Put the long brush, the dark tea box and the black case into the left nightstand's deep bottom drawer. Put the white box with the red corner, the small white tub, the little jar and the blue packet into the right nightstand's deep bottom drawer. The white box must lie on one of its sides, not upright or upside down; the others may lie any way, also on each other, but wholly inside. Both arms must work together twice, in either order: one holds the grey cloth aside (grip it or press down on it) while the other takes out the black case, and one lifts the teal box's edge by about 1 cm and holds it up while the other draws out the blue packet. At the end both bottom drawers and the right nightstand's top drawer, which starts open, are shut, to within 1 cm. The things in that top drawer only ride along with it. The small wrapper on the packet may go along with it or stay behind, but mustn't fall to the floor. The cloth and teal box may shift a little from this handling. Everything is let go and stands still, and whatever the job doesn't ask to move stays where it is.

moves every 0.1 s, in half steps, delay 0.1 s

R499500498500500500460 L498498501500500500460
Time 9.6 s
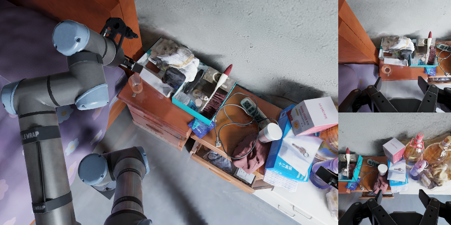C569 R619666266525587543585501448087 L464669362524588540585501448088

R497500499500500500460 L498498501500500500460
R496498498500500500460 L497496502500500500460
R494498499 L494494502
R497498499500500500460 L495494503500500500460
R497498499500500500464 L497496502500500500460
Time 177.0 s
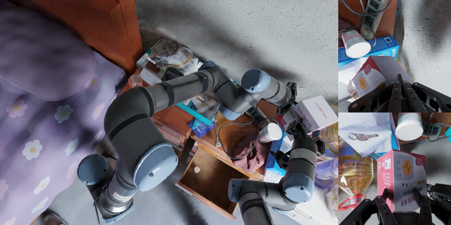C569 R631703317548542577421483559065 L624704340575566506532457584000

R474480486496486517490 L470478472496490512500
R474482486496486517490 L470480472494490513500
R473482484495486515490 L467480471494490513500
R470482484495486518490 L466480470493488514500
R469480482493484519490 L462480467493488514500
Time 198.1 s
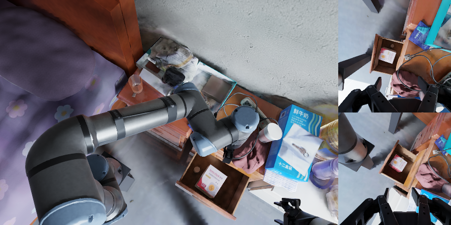C569 R600728240476594525504475597058 L559725299508600496528502596088

R503496498 L504498502
R503498498
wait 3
L507500503
L521496510
L542490521498500504500
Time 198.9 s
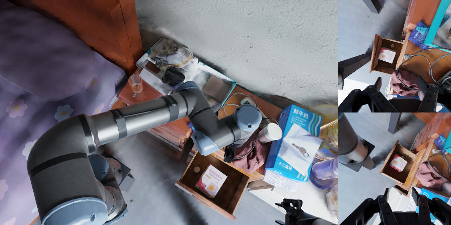C569 R600727240476594525505476597058 L559724300507600496527502596088

L567484533
L593478544495498508500
L616476554495498508500
L636478562495496510500
L649482568493496512500
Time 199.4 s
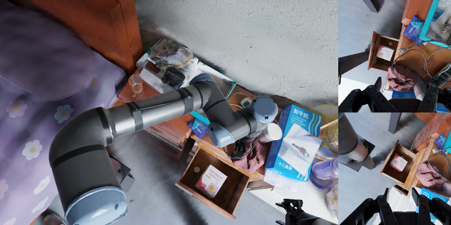C569 R600727239477594524505476597058 L570722305505600494527504596088

L658490571493496512500
L661500572494496513500
L660512570494496513500
L655522566494496513500
L642532561494496513500
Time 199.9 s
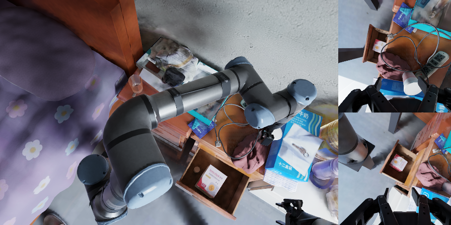C569 R600727239477594524505476597058 L594720316499600491524509597088

L629540555494496513500
L613546546494498513500
L594548539495498510500
L576548529495498510500
L559542521495498508500
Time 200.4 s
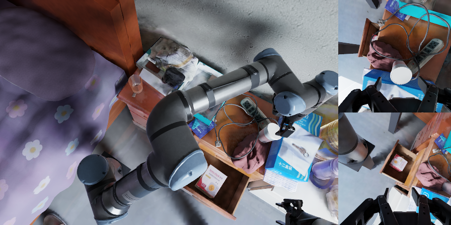C569 R600727239477594524505476597058 L613726324492599488522513597088

L540532514497498507500
L524522508
L515514505
L507508503
L504504502
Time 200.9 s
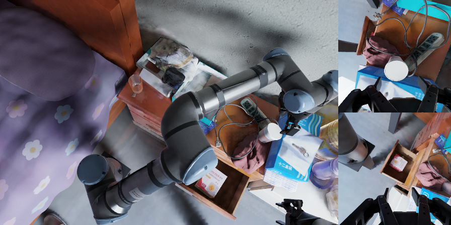C569 R600727239477594524505476597058 L619730326489599487521515597088

hold
hold
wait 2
L498522497
L493566485
L483610473
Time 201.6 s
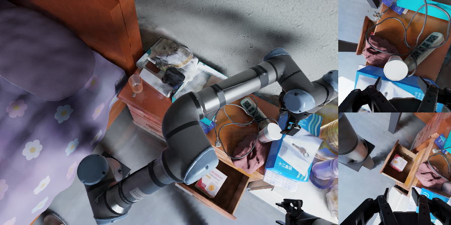C569 R600727239477594524505476597058 L619732326489598487520515597088

L478616469501500497500
L481588474
L485558481
L491528489
L496512493
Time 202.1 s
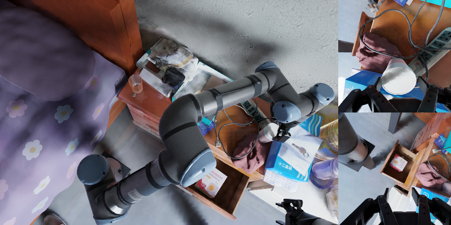C569 R600727239477594524505476597058 L617746323489599487521515597088

L498502497
hold
L501496497
L502494499
L502494499
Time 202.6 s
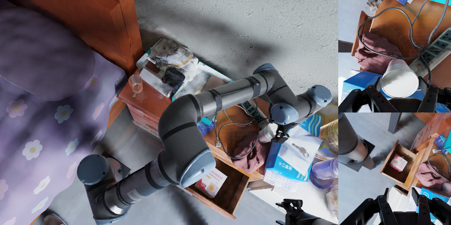C569 R600727239477594524505476597058 L616748322490599487521515597088

L500496500
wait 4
L500498500500500500460
L500498500500500500460
L500498500500500500460
hold
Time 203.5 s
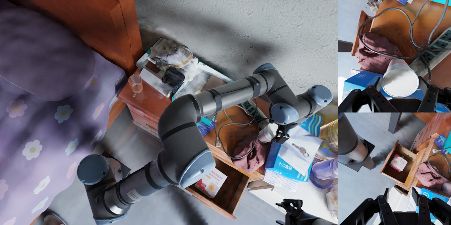C569 R600727239477594524505476597058 L616747322490599487521515597084

L500498500500500500460
L500498500500500500460
L500500500500500500460
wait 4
L504488502
L507476503
L508440502
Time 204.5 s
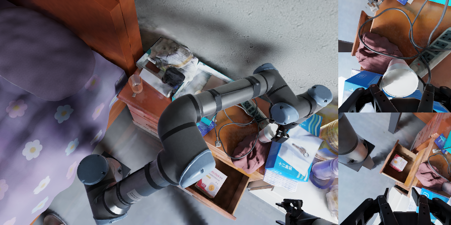C569 R600727239477594524505476597058 L617747322490599487521515597080

L507410500
L489382486
L473364472
L445362452
L424366437
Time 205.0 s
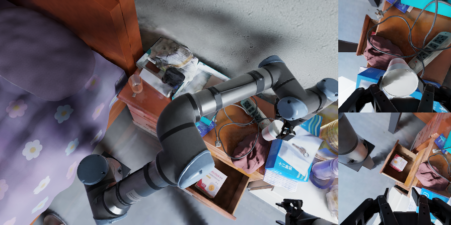C569 R600727239477594524505476597058 L616733321490599487521515597080

L409382430
L403396427
L425428444
L448454460
L469476477
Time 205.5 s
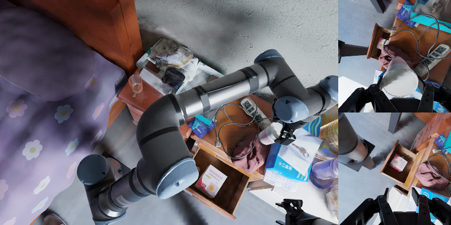C569 R600727239477594524505476597058 L604715312490599487521515597080

L484490486
L491496494
L495500496
hold
hold
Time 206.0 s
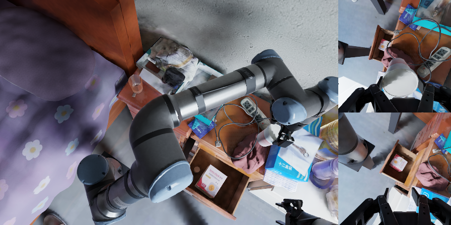C569 R600727239477594524505476597058 L601713310490599487521515597080

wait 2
L501502497
L499506491502502499490
L497514481502502496490
L494522466505504492490
L487532451507504488490
L480540437509506485490
L471550421510508482490
L459558407512508478490
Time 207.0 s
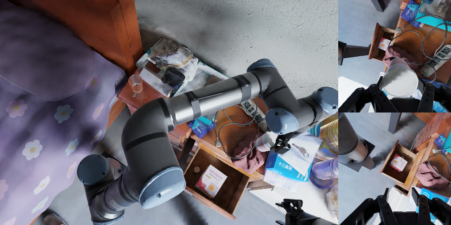C569 R600727239477594524505476597058 L600717304494599489523512597080

L445566397512510478490
L430572388513510475490
L413578380513510472490
L395582375512510471490
L378584374512512471490
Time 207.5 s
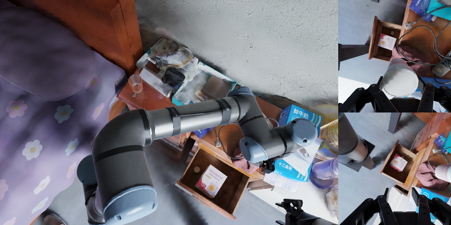C569 R600727239477594524505476597058 L591727288506600496529502596080

L361584373511512469490
L349582377511512469490
L338580383509510470490
L331576390509510470490
L328572400508510471490
